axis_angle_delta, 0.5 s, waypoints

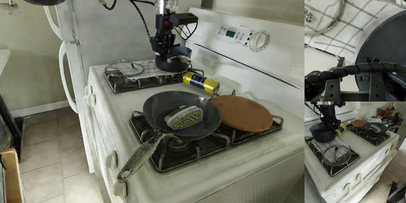R 717 220 108, -1 0 -100, 98 22 -1, 39. Camera 234 -362 354, 51 68 -53, 81 -58 4

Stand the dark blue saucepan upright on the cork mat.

position: 0.0 0.0 -0.4; rotation: -0.13 -0.99 0.01 0.7; gripper: 0.0
